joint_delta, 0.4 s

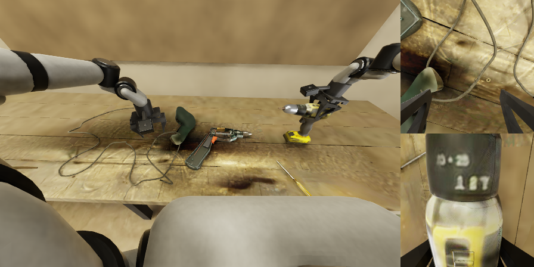R joints -90 51 -96 -49 26 -13 -76, 502 -423 213, -4 10 -99, 100 -7 -4, 47. L joints -82 56 -83 -80 -16 -56 -60, 438 250 160, -10 -6 -99, -32 95 -3, 81. Torso joints 709. Base. Camera 62 61 543, 69 -1 -72, 0 -100 1

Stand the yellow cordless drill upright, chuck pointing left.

R546486509519484460527455 L500500500500500500500501 B500500500
